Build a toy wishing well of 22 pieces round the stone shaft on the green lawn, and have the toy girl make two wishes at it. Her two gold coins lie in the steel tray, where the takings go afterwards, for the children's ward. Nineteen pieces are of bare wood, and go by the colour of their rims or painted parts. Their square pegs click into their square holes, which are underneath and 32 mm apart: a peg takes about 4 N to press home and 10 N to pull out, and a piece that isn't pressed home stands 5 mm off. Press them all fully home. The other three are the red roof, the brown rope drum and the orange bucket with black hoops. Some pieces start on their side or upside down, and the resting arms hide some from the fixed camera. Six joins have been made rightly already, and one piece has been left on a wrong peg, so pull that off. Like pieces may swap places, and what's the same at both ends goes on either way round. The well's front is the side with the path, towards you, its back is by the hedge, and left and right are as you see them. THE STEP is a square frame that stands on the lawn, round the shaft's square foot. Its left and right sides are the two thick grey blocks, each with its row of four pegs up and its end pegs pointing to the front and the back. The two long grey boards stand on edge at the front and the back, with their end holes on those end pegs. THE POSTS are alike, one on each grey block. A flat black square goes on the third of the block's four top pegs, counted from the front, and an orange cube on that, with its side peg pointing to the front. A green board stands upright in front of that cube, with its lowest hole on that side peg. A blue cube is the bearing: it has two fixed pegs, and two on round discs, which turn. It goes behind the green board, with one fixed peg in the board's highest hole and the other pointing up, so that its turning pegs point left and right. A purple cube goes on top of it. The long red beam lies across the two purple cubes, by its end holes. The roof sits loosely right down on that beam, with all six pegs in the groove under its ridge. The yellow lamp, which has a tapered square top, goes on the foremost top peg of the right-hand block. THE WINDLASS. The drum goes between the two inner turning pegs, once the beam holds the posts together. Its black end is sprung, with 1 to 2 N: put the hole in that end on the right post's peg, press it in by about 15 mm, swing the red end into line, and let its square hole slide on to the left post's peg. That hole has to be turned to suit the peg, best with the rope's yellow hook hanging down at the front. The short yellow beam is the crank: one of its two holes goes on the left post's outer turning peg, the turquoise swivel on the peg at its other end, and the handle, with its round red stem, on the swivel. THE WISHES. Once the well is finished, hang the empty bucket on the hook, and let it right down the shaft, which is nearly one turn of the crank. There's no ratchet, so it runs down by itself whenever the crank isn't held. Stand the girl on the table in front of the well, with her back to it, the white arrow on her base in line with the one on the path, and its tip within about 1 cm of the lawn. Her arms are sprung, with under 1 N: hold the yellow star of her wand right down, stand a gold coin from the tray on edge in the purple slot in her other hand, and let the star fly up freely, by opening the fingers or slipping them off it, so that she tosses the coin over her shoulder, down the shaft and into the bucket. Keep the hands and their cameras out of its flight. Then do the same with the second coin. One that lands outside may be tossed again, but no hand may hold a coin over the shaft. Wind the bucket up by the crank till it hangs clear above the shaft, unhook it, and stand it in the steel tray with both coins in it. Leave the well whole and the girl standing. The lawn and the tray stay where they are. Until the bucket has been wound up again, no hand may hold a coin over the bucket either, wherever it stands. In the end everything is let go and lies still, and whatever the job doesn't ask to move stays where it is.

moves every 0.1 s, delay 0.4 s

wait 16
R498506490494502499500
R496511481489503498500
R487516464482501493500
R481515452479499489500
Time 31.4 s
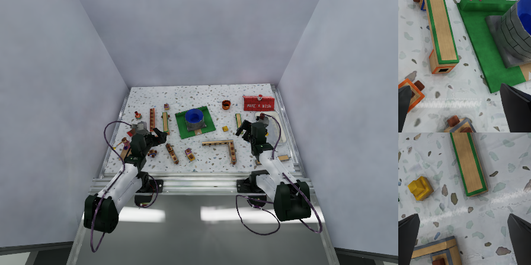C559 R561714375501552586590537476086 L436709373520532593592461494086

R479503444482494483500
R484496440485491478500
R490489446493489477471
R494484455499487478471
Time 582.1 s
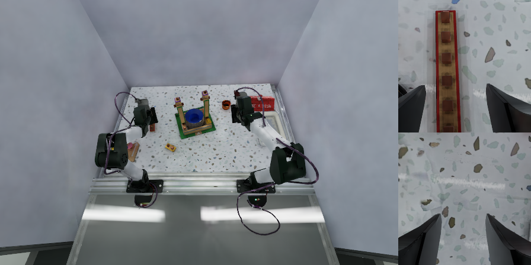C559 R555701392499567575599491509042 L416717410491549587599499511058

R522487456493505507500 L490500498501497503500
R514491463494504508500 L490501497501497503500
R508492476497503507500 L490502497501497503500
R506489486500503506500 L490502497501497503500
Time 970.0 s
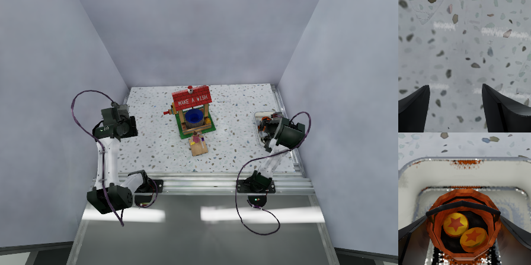C559 R601728404497514599600499504061 L406688365491576564599502512049

R501510497496501504490
R500510497496501504490
R500510498496501504490
R500510498496502504490
R500510498496502504490
R500510498496502503490
R501510498496502504490
R501510497496501504490
R501510497496501504490
R500510498496501504490
R500510498496502504490
R500510498496502504490
R500510498496502504490
R501510497496502504490
R501510497496501504490
R500510498496501503490
R499510498496501503490
R500510498496501503490
R500510498496501503490
R500510498496501503490
R500510498496501503490
R500510498496501503490
R500507499497501502490
R500504500498500501490
R500502501499500501490
R500501501500500500490
R500501501500500500514
R501501501500500500513
R501501501500500500512
R501502501
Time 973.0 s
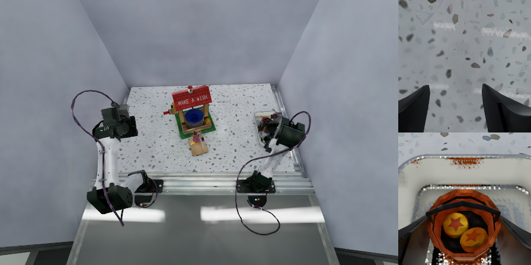C559 R601729404496514599600499504061 L406688365491576564599502512049

R500504501
R500504500
R500504500
R500504500
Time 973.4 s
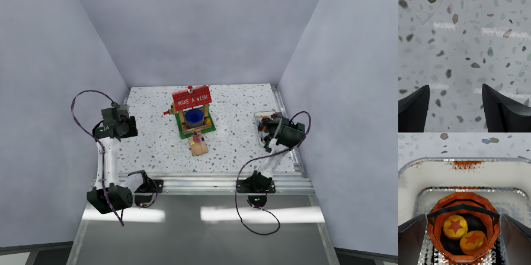C559 R601728404497513599600498504073 L406688365491576564599502512049

R500504500
R498500496496499502500
R497497491495499503500
R497491486494499503500
R498485482494499503500
R499486479492500505500
R499492476489501506500
R498498480484504508500
R498502484480505510500
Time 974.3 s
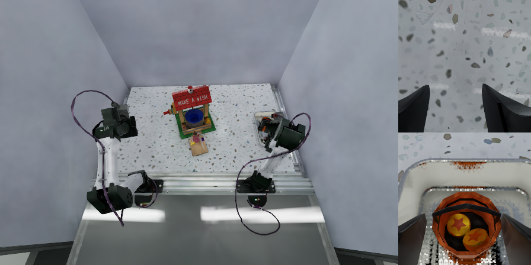C559 R601725402496514599600499504073 L406688365491576564599502512049

R496506489476507511500
R498505494474509510500
R493503494472509508500
R489503489470509507500
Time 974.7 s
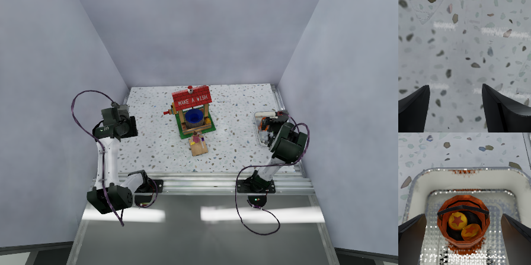C559 R601717398497518598600502503073 L406688365491576564599502512049

R485499480468508506500
R482496473468508504500
R479490461468507502500
R477486451468506500500
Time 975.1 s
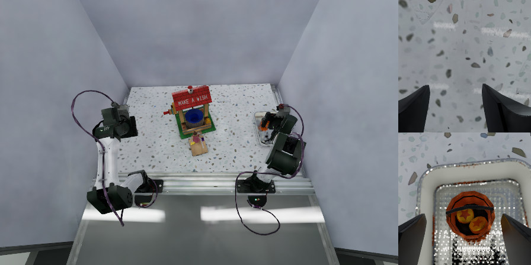C559 R600713398500534594600509497073 L406688365491576564599502512049

R476481438469505499500
R477477430471504498500
R478476426475503497500
R480476426479502497500
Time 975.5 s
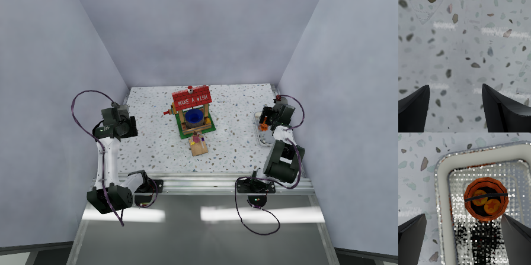C559 R594707394502554584599510491073 L406688365491576564599502512049

R484483434482502497500
R488489443484501497500
R492491459489501497500
R494490471493500497500
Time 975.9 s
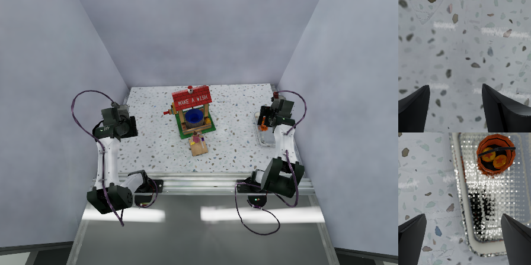C559 R587696380505568573599506487073 L406688365491576564599502512049

R497491481496500497500
R499492487497500498500
R500495491497500498500
R500496492497501498500
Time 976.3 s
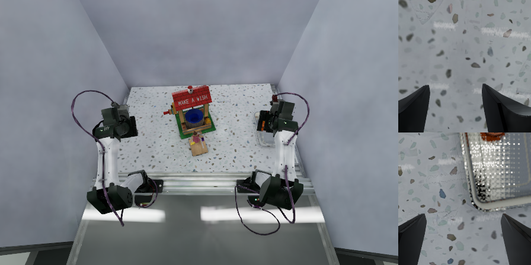C559 R583691367507574567599503487073 L406688365491576564599502512049

R501496493497501498500
R501496493497501498500
R501496493497501498500
R500496494
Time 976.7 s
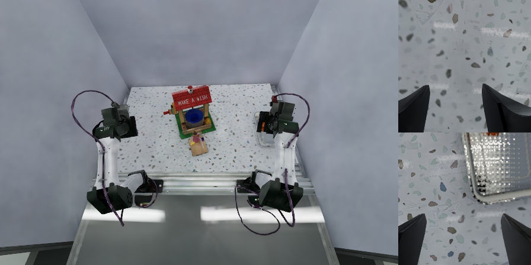C559 R582690365507575566599502487073 L406688365491576564599502512049

R500496494
R500496494
R501496494
R501496494
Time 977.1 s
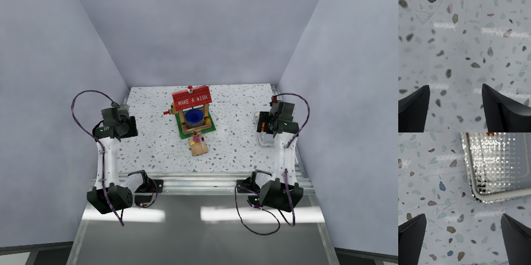C559 R582690365508575566599502487073 L406688365491576564599502512049

R501497495
R500499495
R500499495
R500499496
